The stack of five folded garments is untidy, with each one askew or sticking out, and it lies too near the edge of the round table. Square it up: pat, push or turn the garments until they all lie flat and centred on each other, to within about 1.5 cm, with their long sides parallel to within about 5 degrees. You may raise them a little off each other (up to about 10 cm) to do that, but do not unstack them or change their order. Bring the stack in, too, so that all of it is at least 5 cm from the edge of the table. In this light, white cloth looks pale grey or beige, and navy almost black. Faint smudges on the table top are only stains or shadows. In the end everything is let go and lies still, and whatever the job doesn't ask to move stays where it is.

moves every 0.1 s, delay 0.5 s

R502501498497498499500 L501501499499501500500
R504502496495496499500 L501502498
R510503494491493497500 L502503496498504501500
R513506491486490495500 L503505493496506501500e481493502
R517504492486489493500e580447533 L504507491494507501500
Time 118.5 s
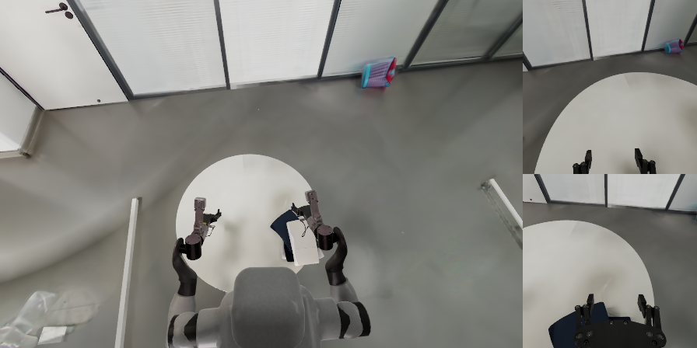C561 R552777364479558578597500526071e589769243 L444780354507560580600500492070e429769228

R520507490485488490500e577435535 L504507490494508502500
R524508490485488489500e562432534 L506509489493509502500
R523506492486489489500 L506511487492510503500
R518505492487489490500 L506511486492511504500e465480509
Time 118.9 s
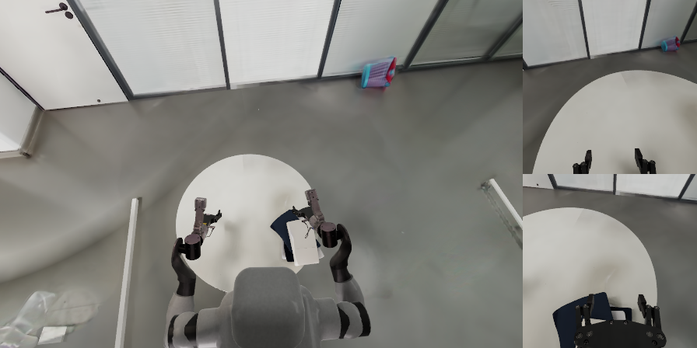C561 R553779361473567570594503534071e597764247 L445781352510562578599499488070e427768229

R518504492487489490500 L506511485492512504500e462475511
R519504492488489489500e515439530 L504512485492513506500
R520503494489489488500 L506512485491513505500
R518502494489489488500 L507512484491513505500
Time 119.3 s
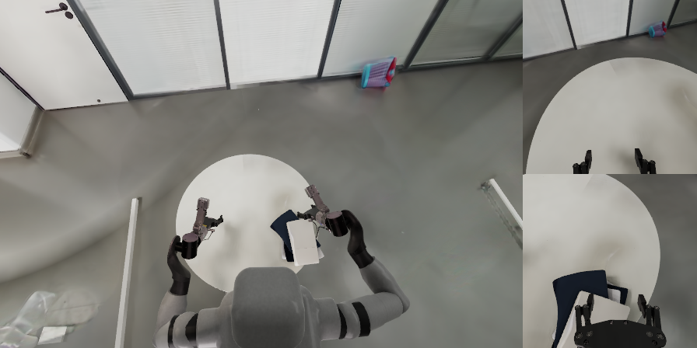C561 R558783356471582548587502549071e622742261 L448784348518569570597499476070e418764230

R519501494489488488500 L506512485492513506500
R519501492492485489500e496461520 L506512485492513507500
R517500492495483491500e497472511 L505512485492512507500e479470523
R514502490497482495500 L504511486493511507500
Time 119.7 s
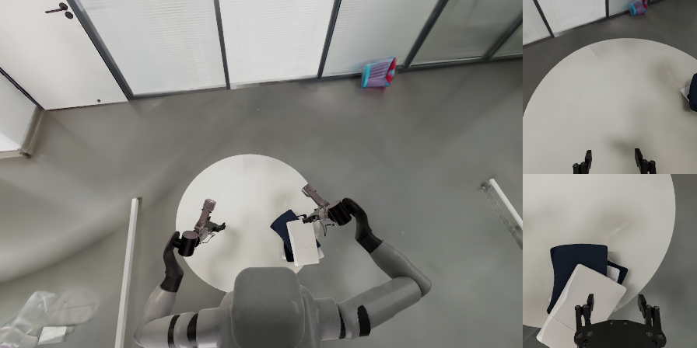C561 R563787350476593527578502563071e629720273 L452789342526578557591499459070e406755234

R512503488498481497500 L504510488494511506500
R513504485498481497500 L505508489495510506500
R513505484499481497500 L503507490496509506500
R513505484499481496500 L502506492497508505500
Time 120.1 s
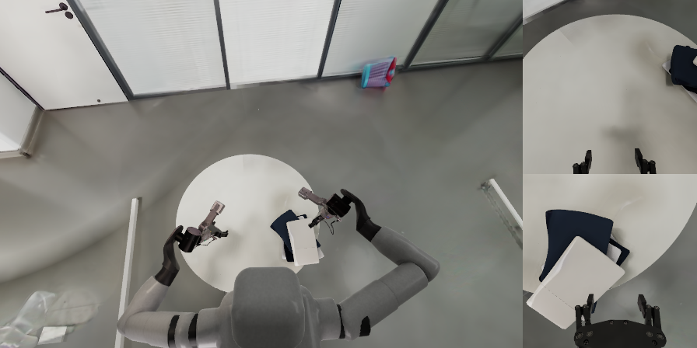C561 R569789346486598511567501574071e628705281 L455793336530585543583499445070e397746240

R512505484498481496500 L502506494497506504500
R511505485499481497500 L501504496498504503500
R511505486499484497500 L500502498499502502500
R507503489499489498500 L499501499
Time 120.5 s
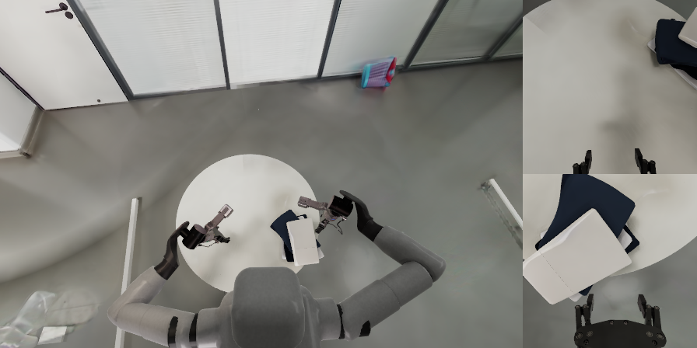C561 R575790342490599505544500590071e629699281 L458797330529591530574499433070e391737248

R505502492500491499500 L498501499e496489506
R505502493500491499500 L498501500e496487506
R505503492500492499500 L497500502
R504502493500492499500
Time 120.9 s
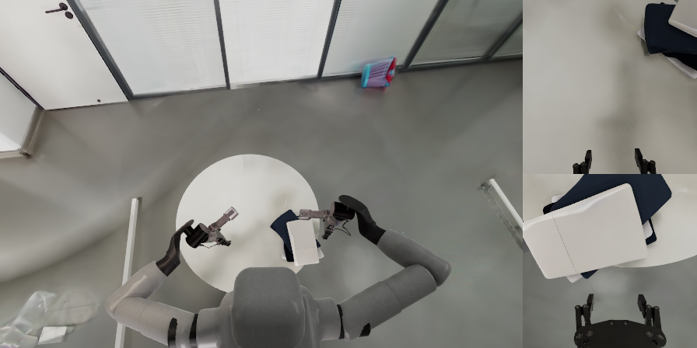C561 R581793335495600501515500599071e630697278 L460800327526593524567500426070e390733253

R504502494499494499500
R504501495500494499500 Le497490505
R504502495500493499500 Le497488506
R503501495500495499500 L497500502
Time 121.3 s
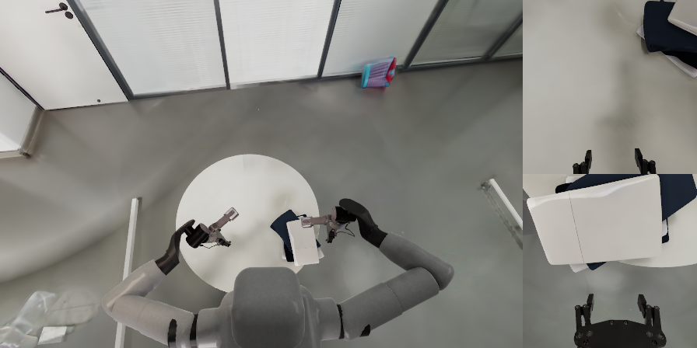C561 R583794332498600500501500600071e631697275 L460800327526594523567500426070e389730255

R501500497
hold
hold
hold
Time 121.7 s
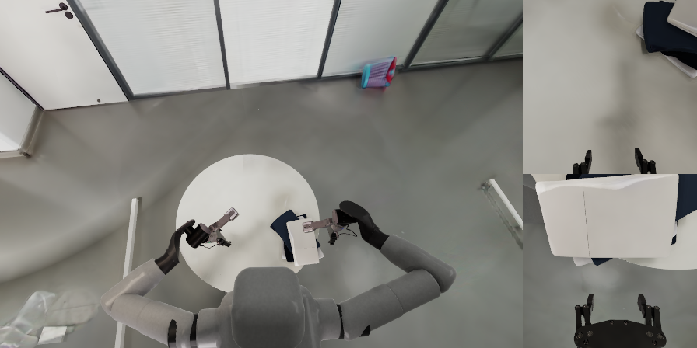C561 R585795330499600500491500600071e632697274 L460800327526594523567500426070e389728255

hold
hold
hold
hold
